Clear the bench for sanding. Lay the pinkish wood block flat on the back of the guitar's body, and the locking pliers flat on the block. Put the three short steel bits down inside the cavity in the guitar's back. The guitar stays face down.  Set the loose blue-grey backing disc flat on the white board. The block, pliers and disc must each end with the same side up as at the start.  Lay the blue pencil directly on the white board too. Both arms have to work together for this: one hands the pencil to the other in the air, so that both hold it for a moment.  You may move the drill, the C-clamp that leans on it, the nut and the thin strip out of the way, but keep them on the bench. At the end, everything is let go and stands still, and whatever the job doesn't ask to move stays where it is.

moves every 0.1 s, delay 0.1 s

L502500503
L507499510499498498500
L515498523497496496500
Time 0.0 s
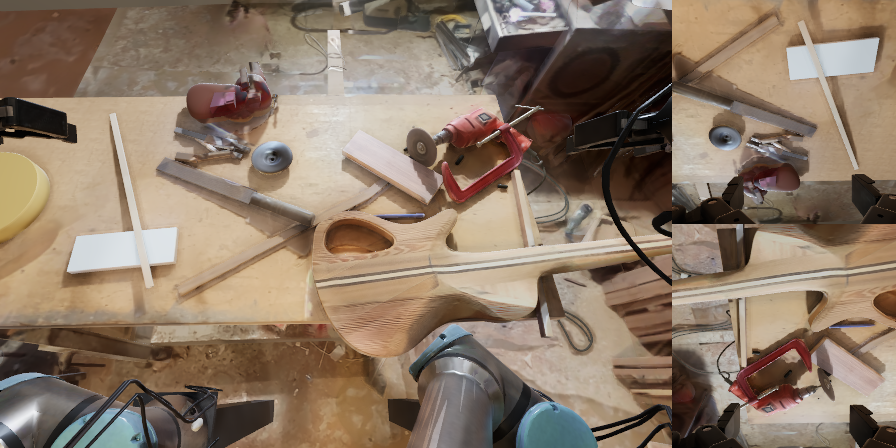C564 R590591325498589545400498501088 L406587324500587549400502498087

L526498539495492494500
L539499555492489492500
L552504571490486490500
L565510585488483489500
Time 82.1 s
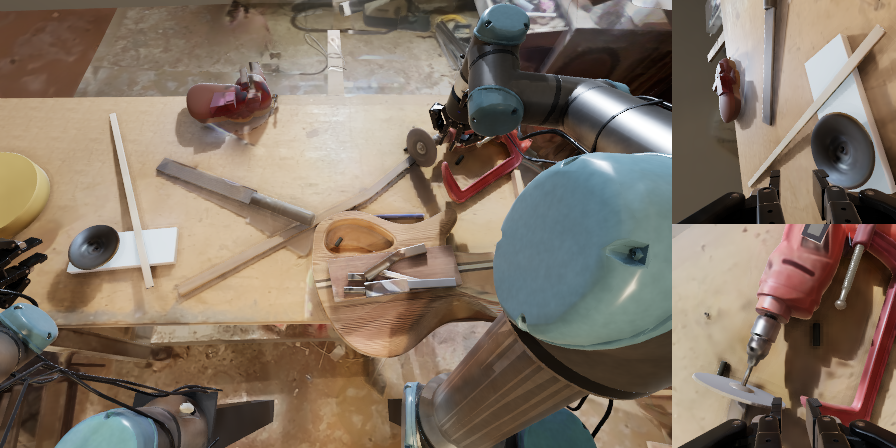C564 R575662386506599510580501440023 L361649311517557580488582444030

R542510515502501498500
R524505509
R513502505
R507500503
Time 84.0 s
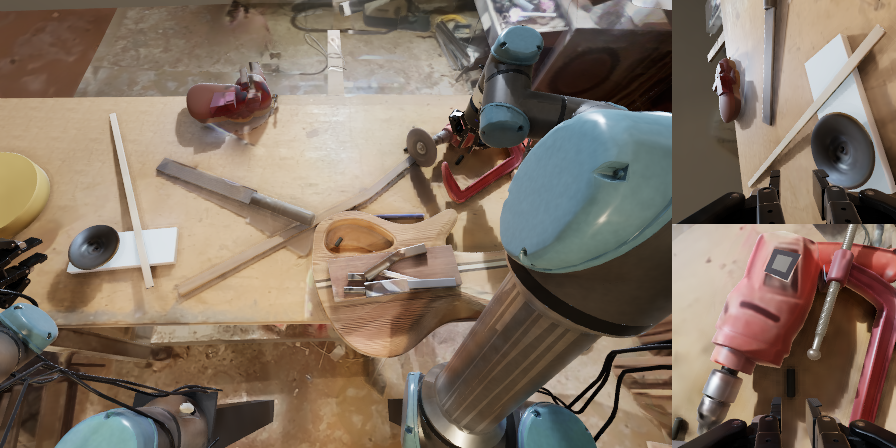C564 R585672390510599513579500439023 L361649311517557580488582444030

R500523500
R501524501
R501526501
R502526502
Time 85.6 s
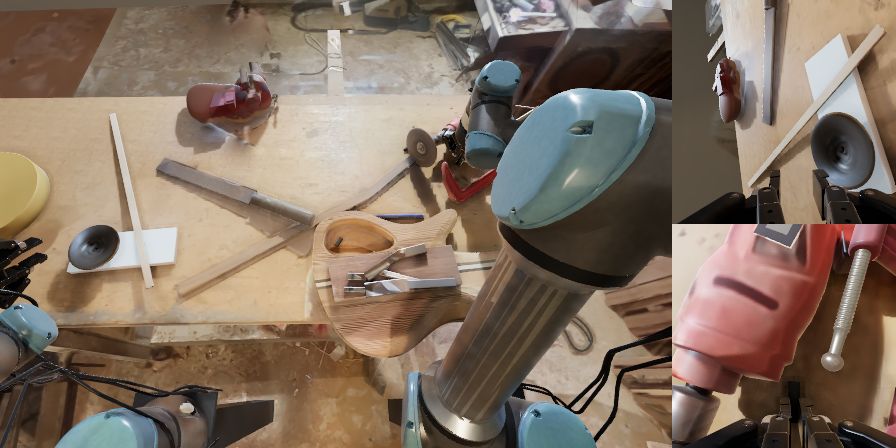C564 R586687392511598514579499439010 L361649311517557580488582444030

R499502498499500501491
R499502498
R499502498
R499502498
R499502498
R498489496
R496476495
R493457491
R491439490
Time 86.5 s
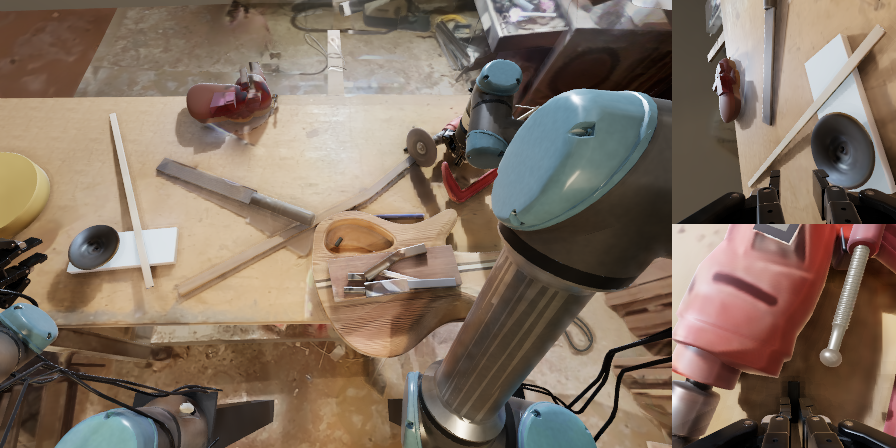C564 R586683391511599513579499439010 L361649311517557580488582444030

R486428487
R483422484
R481423483
R480425482
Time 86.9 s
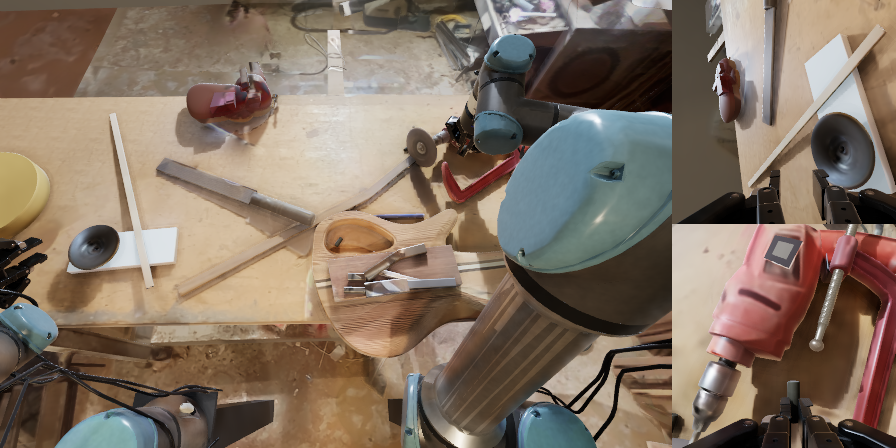C564 R583668388511599513579499439010 L361649311517557580488582444030

R485444486
R489461491
R494477495
R497487497
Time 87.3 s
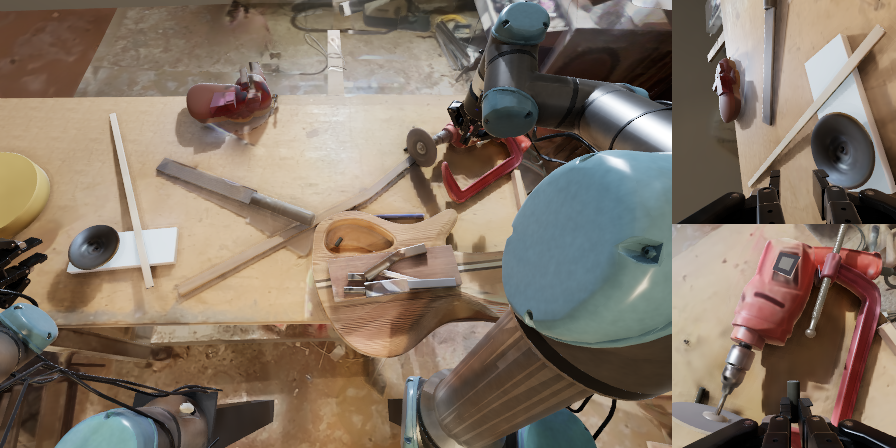C564 R579656385511599513579499439010 L361649311517557580488582444030

R498493499
R499495499
R499497500
hold
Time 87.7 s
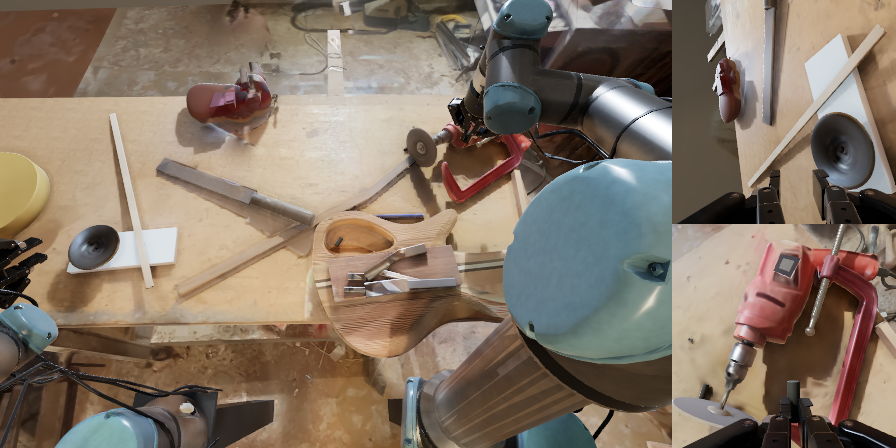C564 R579655384511599513579499439010 L361649311517557580488582444030

hold
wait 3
R489503495500499500491
R459509481500495500491
R419518458500490500491
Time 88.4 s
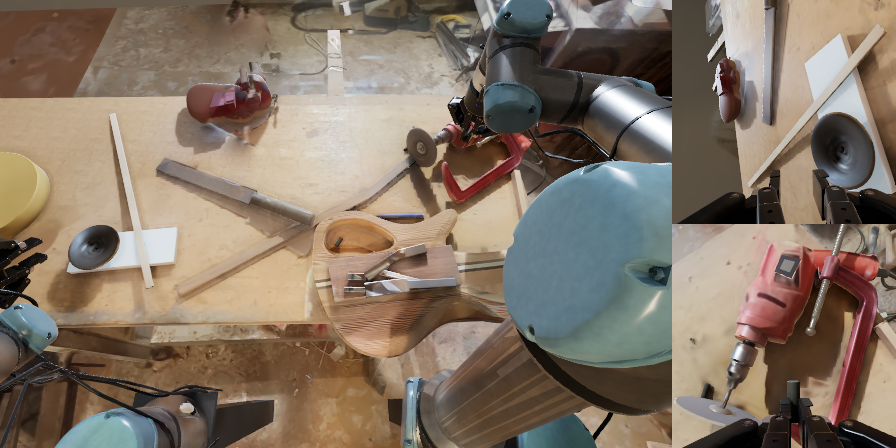C564 R575655383510599513580500440010 L361649311517557580488582444030

R380528428500484500491
R395524435500485500491
R381530410500482500491
R413523429500486500491
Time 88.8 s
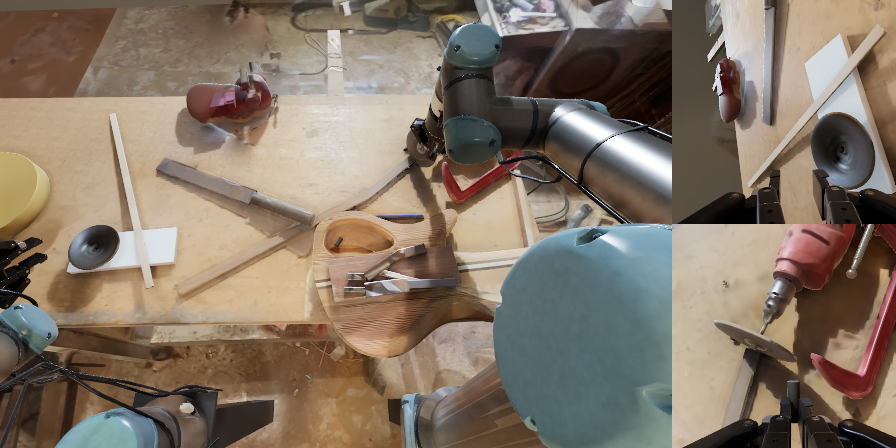C564 R549661367509599514587500451010 L361649311517557580488582444030

R405528407500484500491
R431522427500488500491
R426526410500486500491
R432527406500486500491
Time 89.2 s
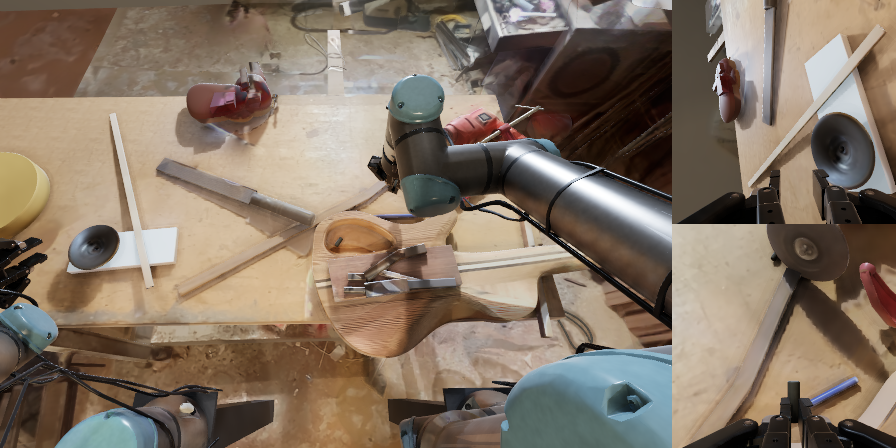C564 R531666350507599515592500460010 L361649311517557580488582444030

R443524414500487500491
R460518436500490500491
R477511459500494500491
R489506477500497500491
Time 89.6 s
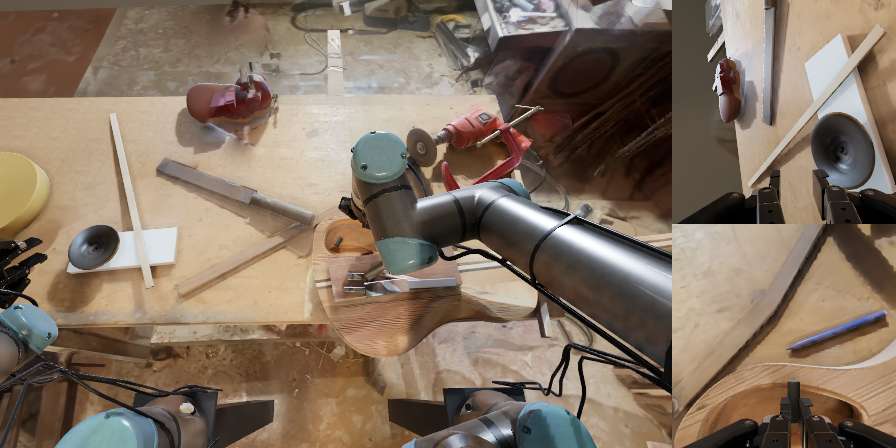C564 R518671332505599516595500469010 L361649311517557580488582444030

R495503489
R498502494
R499501497
R500501498
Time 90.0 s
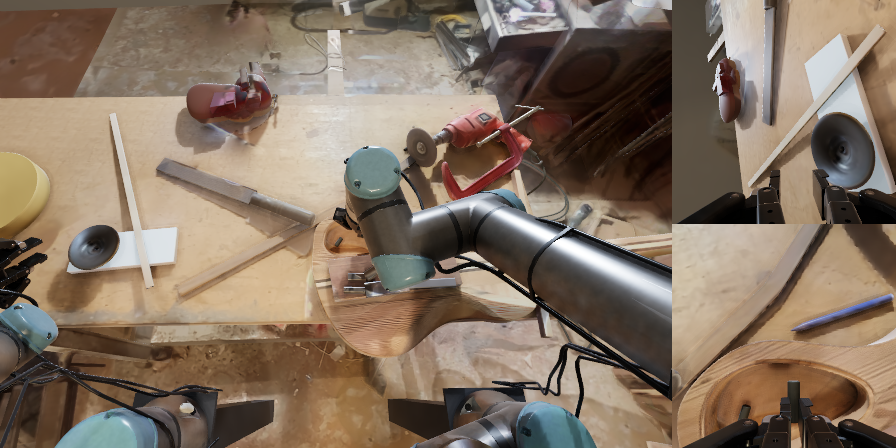C564 R517672329505599516595500470010 L361649311517557580488582444030

hold
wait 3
R500506501
R500512501
R500518501
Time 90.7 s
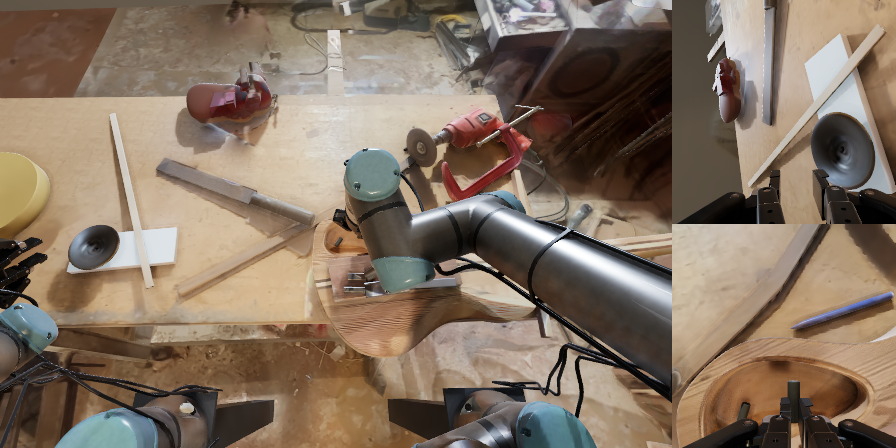C564 R517672329505599516595500470010 L361649311517557580488582444030

R500518500
R500520500
R500521500
R500523500
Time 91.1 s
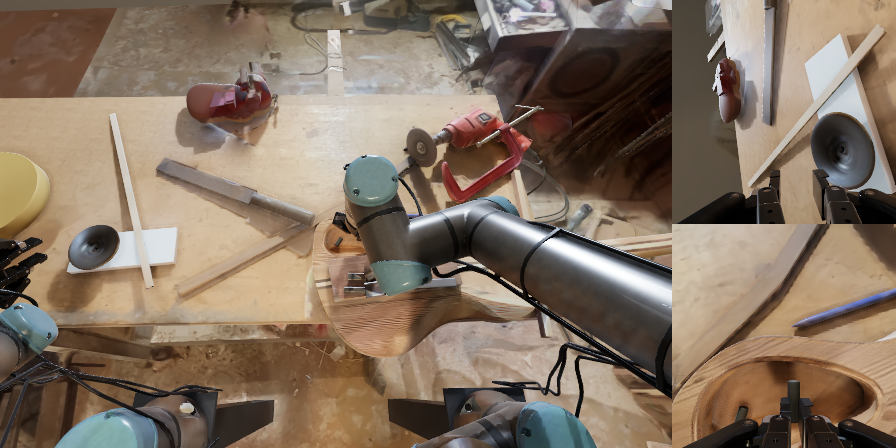C564 R517677329505599516595500470010 L361649311517557580488582444030

R500519500
R500515500
R500510500
R500506500500500500514
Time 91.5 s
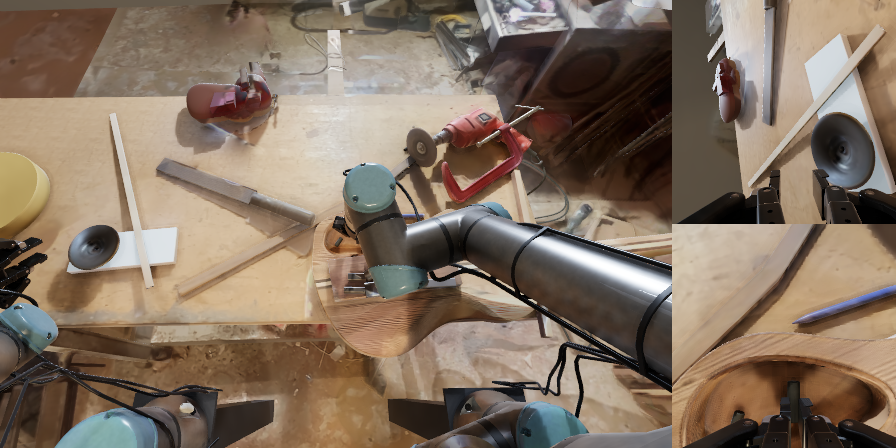C564 R517681329505599516595500470010 L361649311517557580488582444030

R500504500500500500514
R500502500500500500514
R500502499500500500514
hold
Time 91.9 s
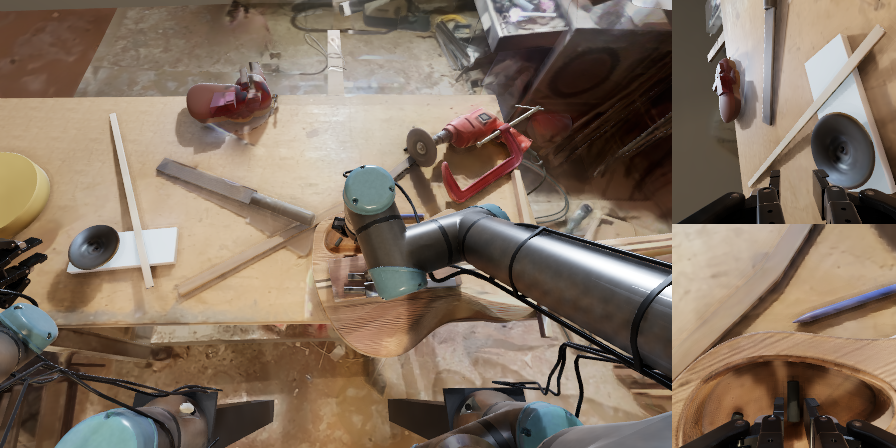C564 R517681329505599516595500470024 L361649311517557580488582444030

hold
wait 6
R500485501
R501472501
R502456505
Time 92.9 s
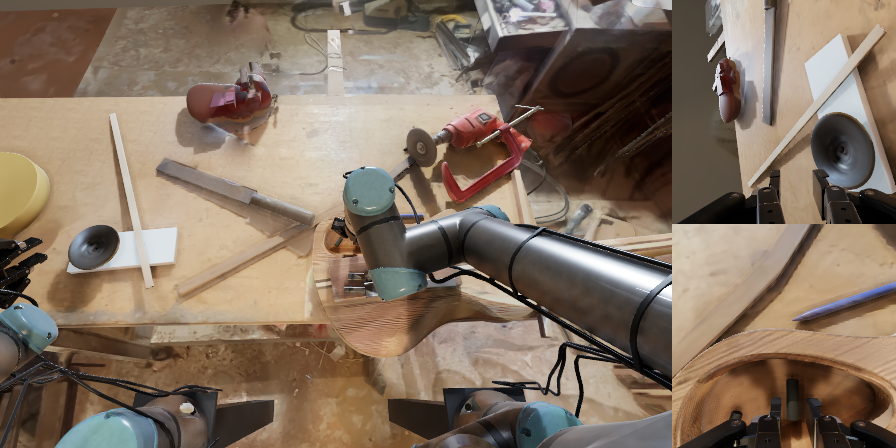C564 R517680328505599516595500470024 L361649311517557580488582444030

R504444508
R504454508
R503466506
R502480504
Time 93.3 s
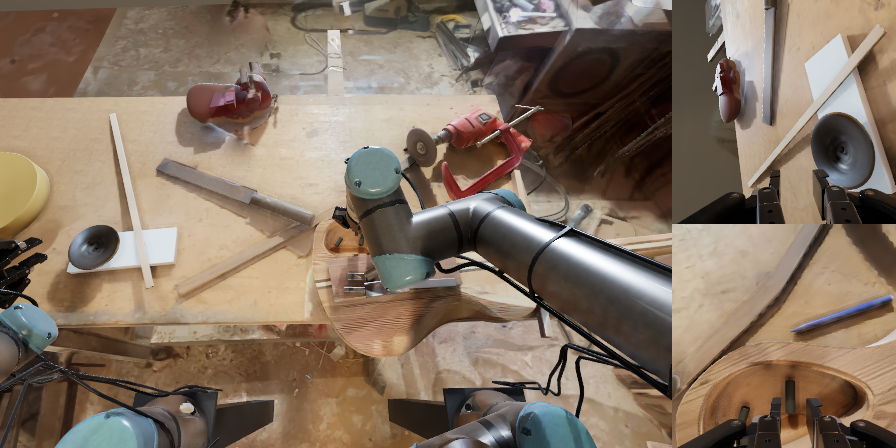C564 R518669330505599516595500470024 L361649311517557580488582444030

R501489503
R500495502
R500497502
R500498501
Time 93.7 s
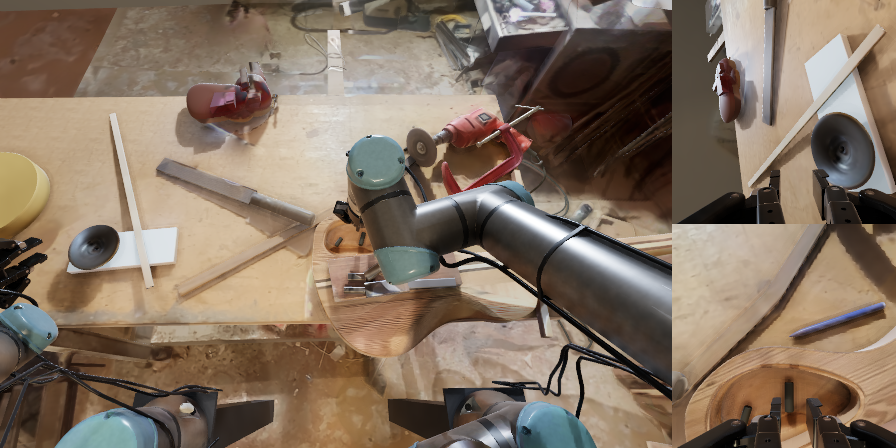C564 R518667330505599516595500470024 L361649311517557580488582444030

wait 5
R500501502
R500499509498500500500
R500497520497501500500
R501494533494502500500
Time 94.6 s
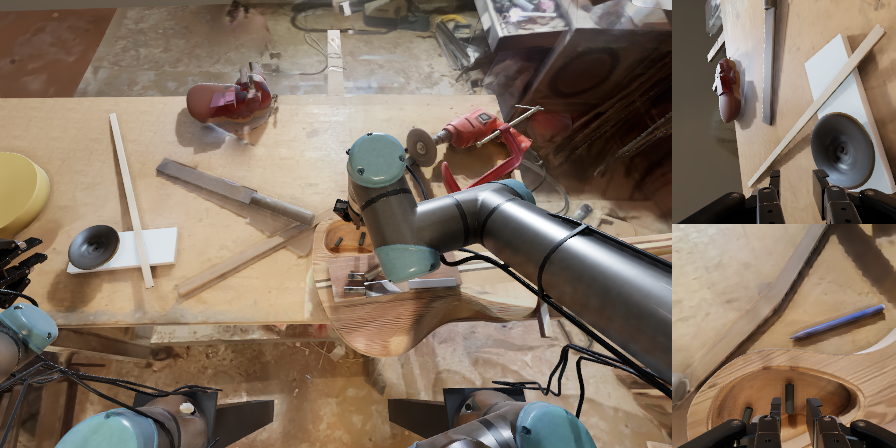C564 R518666332505599516595500470024 L361649311517557580488582444030

R502492547492502501500
R504489560490503501500
R507488571488504502500
R511488580486505502500
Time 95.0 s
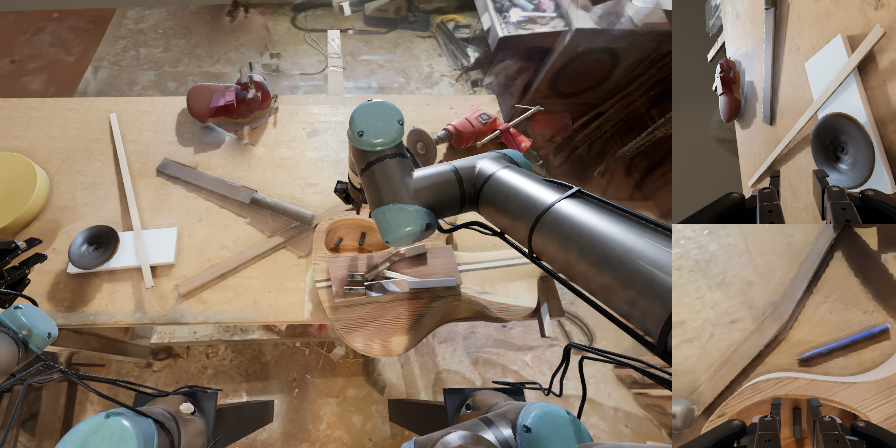C564 R519663346505600508595498468024 L361649311517557580488582444030

R516488588485506503500
R521489593484507503500
R527490595483507504500
R533492595482508505500
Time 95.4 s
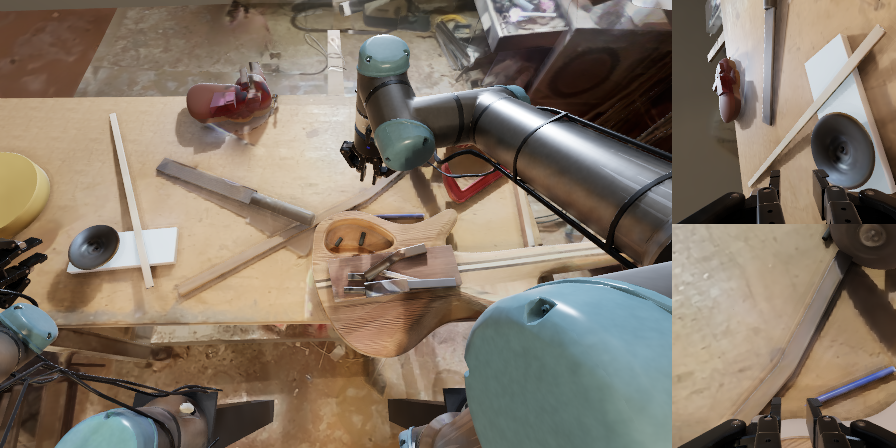C564 R522661365503600497593496464024 L361649311517557580488582444030

R539495593482508506500
R545498589482508507500
R549500583482509508500
R553503576483509508500
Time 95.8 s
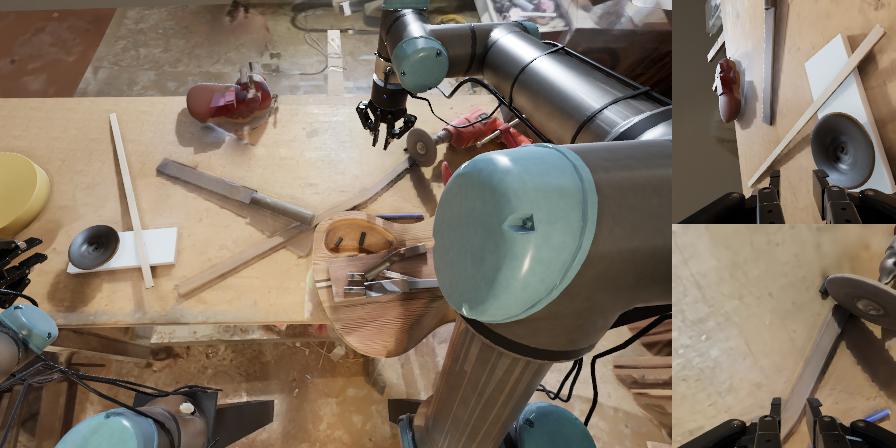C564 R533659390496598480590495457024 L361649311517557580488582444030

R554505567484509508500
R554507558485509508500
R553508549486508508500
R550509541487508508500
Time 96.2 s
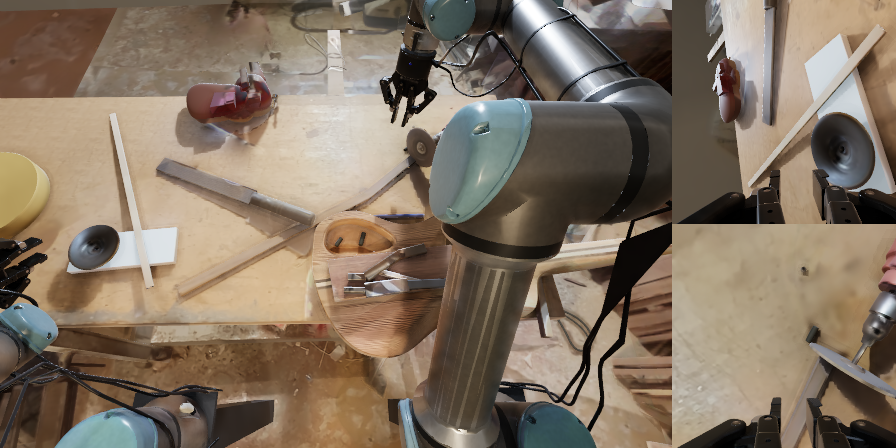C564 R544660403489595470588495452024 L361649311517557580488582444030

R545509533489507507500
R539509525490506506500
R531508518492505505500
R523506512494504504500
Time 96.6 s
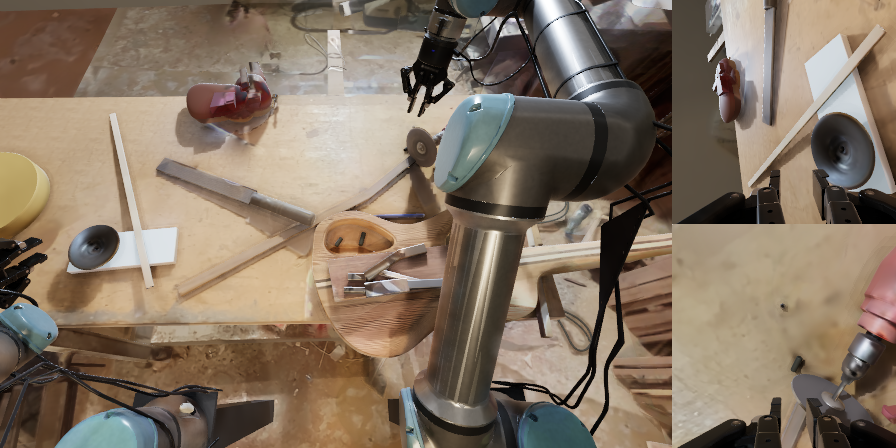C564 R554661411482591462585495448024 L361649311517557580488582444030

R515505507496502503500
R508503504498501502500
R504503502
R502502501
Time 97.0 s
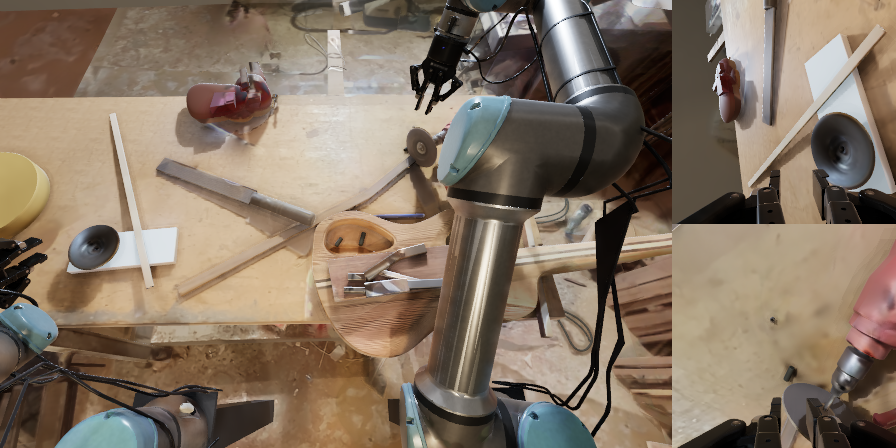C564 R558662413479589460584496446024 L361649311517557580488582444030

R501502500
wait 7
R499506499
R498512497
R497517496499500501500
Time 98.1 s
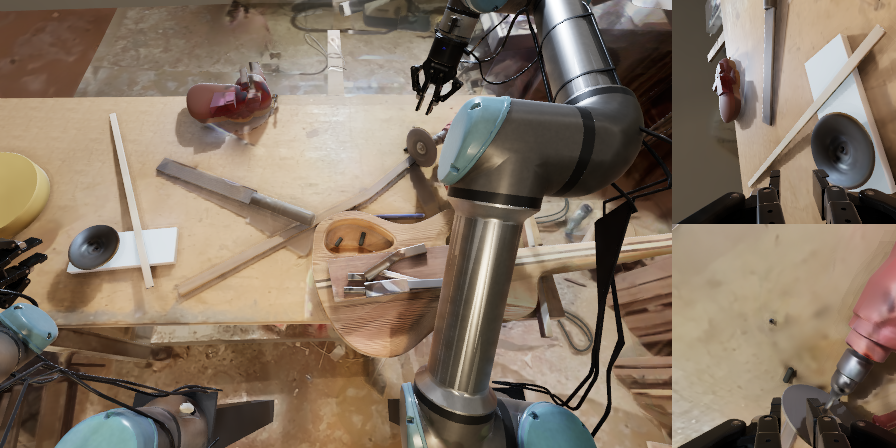C564 R558663413478589460584496446024 L361649311517557580488582444030

R497519496
R497520496
R497520496499500502500
R497521495
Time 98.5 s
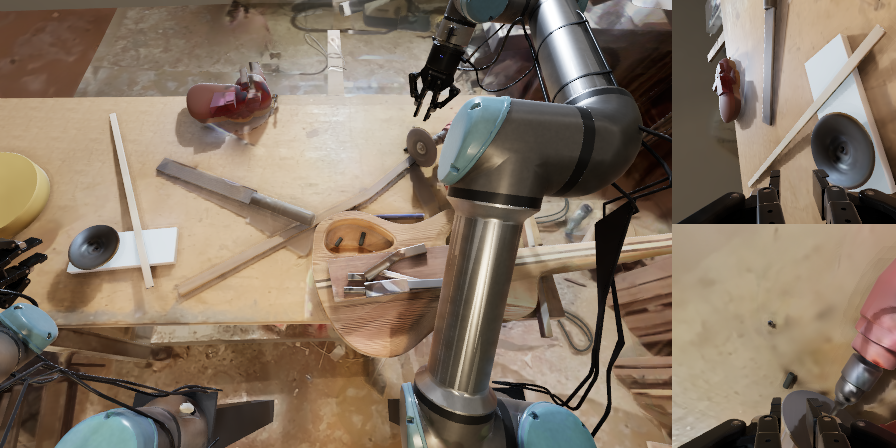C564 R557668412478588459584496446024 L361649311517557580488582444030

R496522495
R497523495
R496523494
R495522493
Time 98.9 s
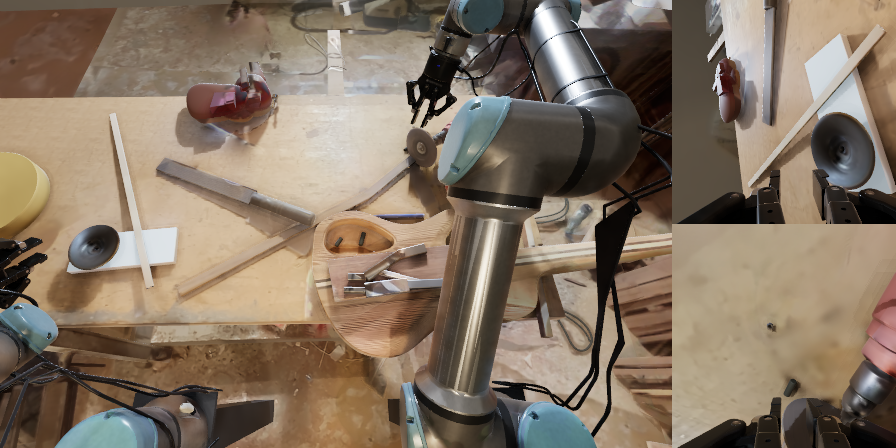C564 R557674411477588458584497446024 L361649311517557580488582444030

R495521492
R495514493
R494513493
R494514493
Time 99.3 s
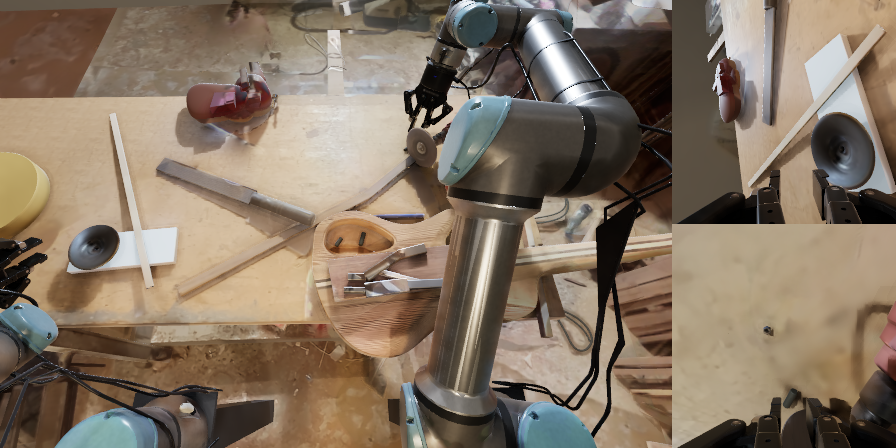C564 R556679409477588458584497446024 L361649311517557580488582444030

R494516492
R495512494
R495513493
R494514493
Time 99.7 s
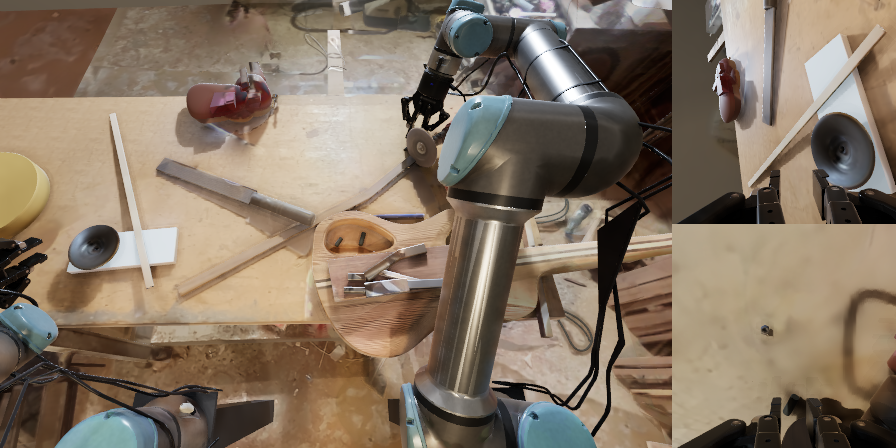C564 R555683407477588458584497446024 L361649311517557580488582444030

R494516492
R495512494
R496508495
R497504498500500501477
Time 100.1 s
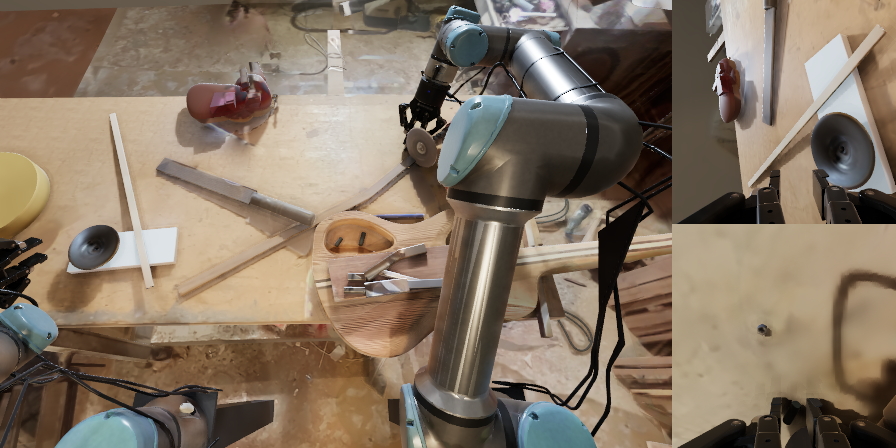C564 R554687405477588458584497446024 L361649311517557580488582444030

R498501499500500501477
R498499500500500501477
hold
R499499500500500500491
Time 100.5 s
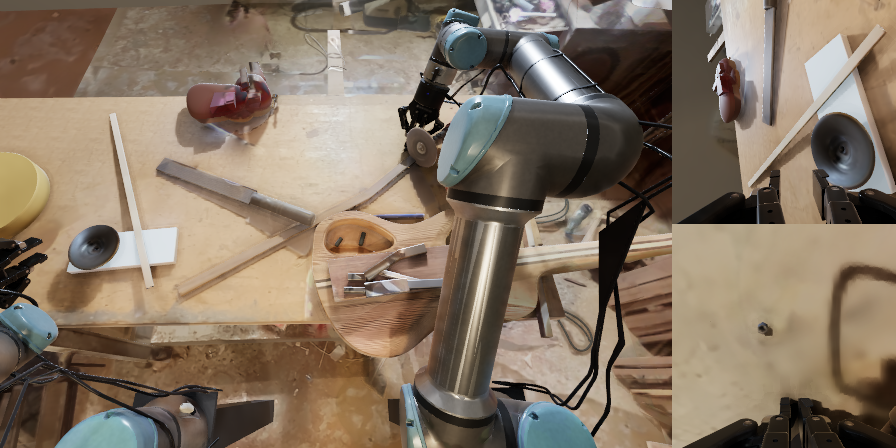C564 R553687405476587458584497446009 L361649311517557580488582444030

R500499500500500500492
R500500500500500500492
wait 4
R503488506
R506477511
R509460516
R512448519
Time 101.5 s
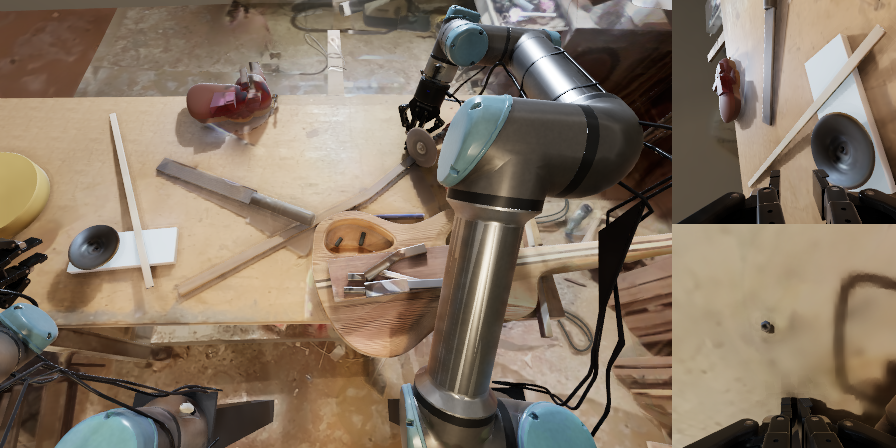C564 R554684406476587458584497446009 L361649311517557580488582444030

R510436516
R508429512
R505428507
R503429503
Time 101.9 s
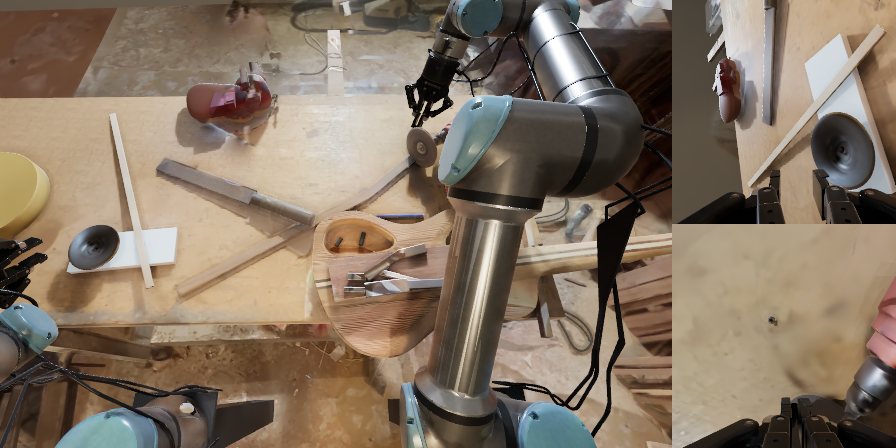C564 R556669410476587458584497446009 L361649311517557580488582444030

R502446501
R502463500
R501477500
R501488500
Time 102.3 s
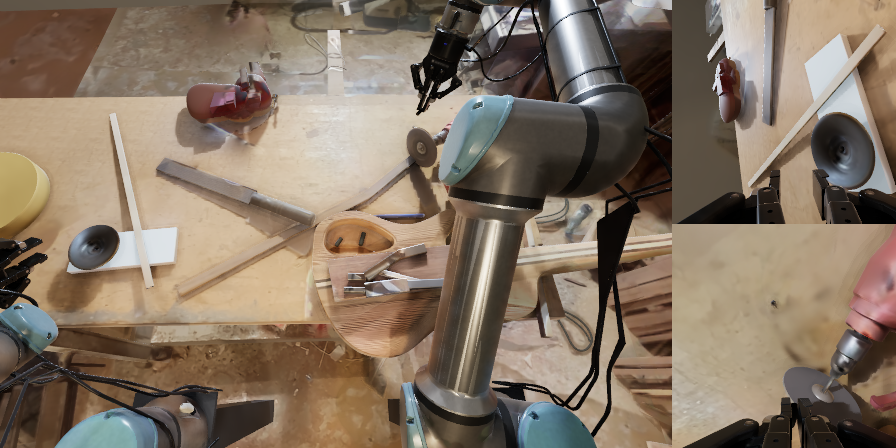C564 R556657410476587457584497446009 L361649311517557580488582444030

R501493500
R501496500
R501497500
hold
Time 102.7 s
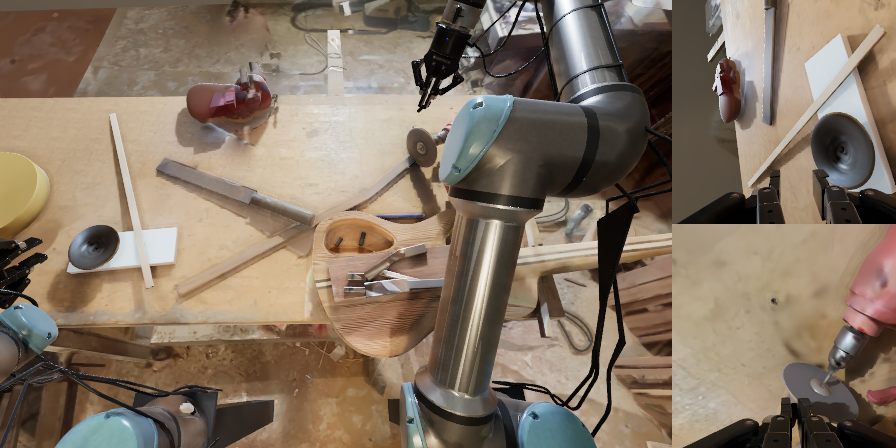C564 R556655410476587458584497446009 L361649311517557580488582444030

hold
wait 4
R497502499501498500492
R491503495502494500492
R480505488503487500492
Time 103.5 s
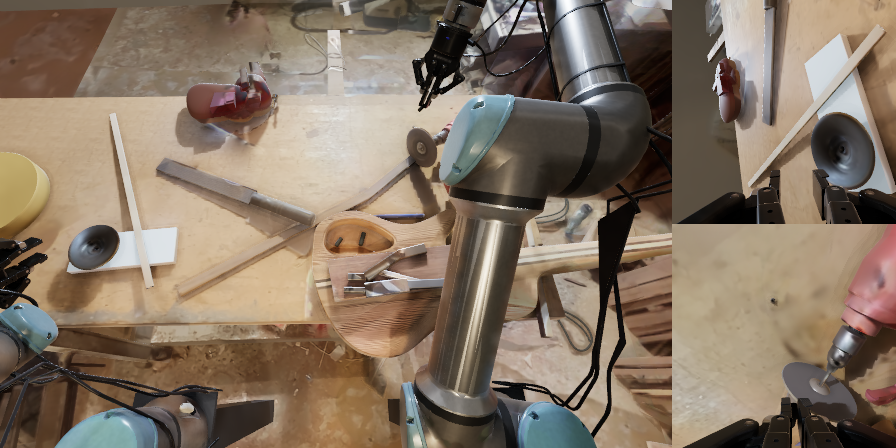C564 R556655410477588458585498448009 L361649311517557580488582444030

R467507480504478500492
R455509471505468500492
R445511461506459500492
R437514450506451500492
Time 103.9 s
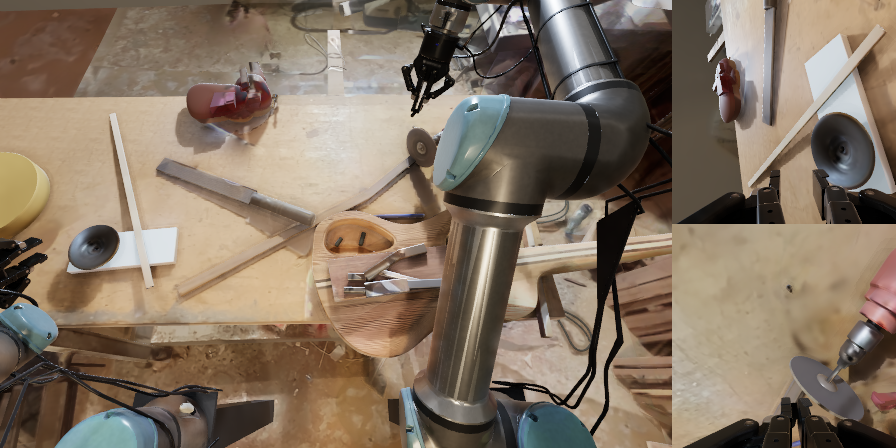C564 R548657405484589457593499464009 L361649311517557580488582444030

R431516440506444500492
R429517429506439500492
R429518420505435500492
R432519411504432500492
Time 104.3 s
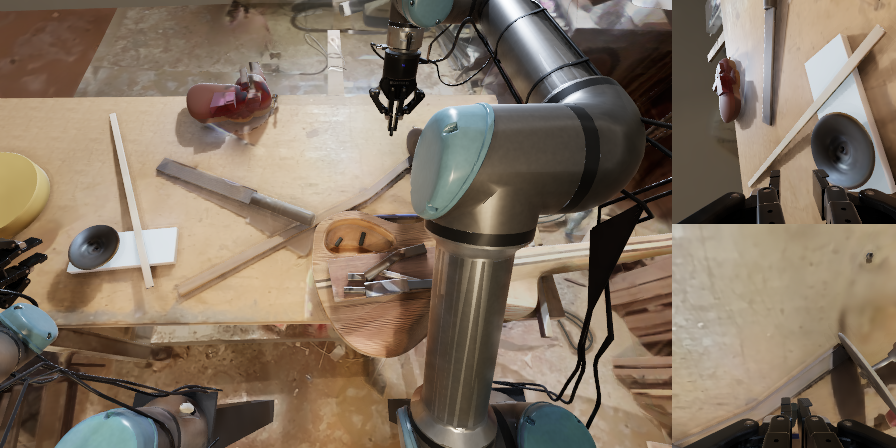C564 R530661388507592460598500517009 L361649311517557580488582444030

R438519404502430499492
R445519400500429498492
R454519398499430497492
R463518399498433496492
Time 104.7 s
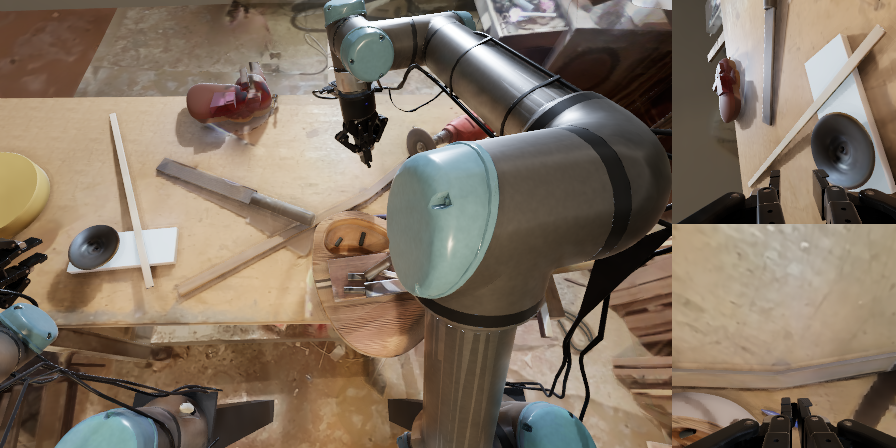C564 R517665368526592470577499563009 L361649311517557580488582444030

R472517402497437495492
R480515408497442494492
R487513417496448494492
R492511429497456494492
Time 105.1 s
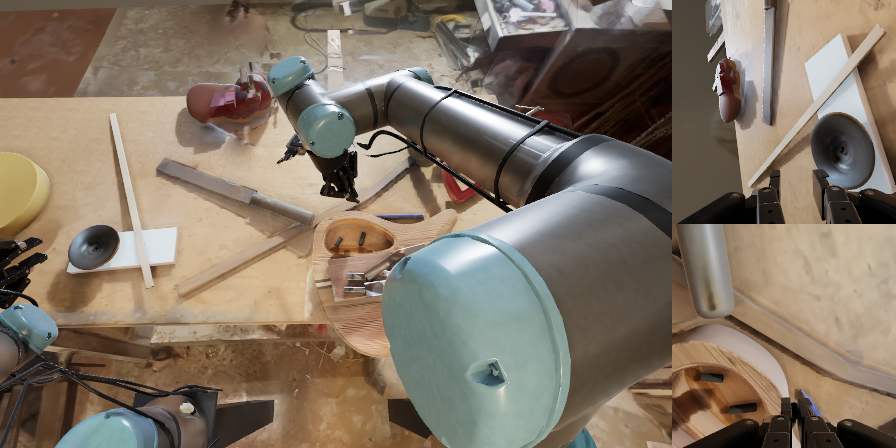C564 R510669346541590486536498593009 L361649311517557580488582444030

R496509442497464494492
R498506458498474496492
R500504473498483497492
R500502484499490498492
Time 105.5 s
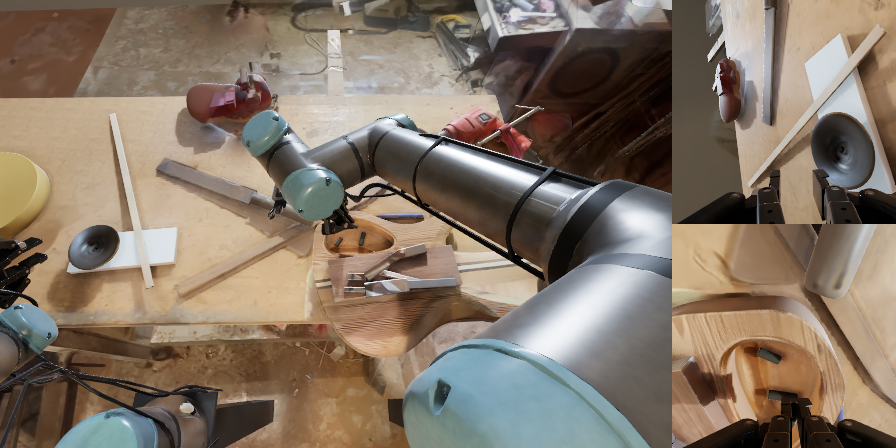C564 R510671333547588497508499600009 L361649311517557580488582444030

R500501492499495499492
R500501496
R499501498
hold
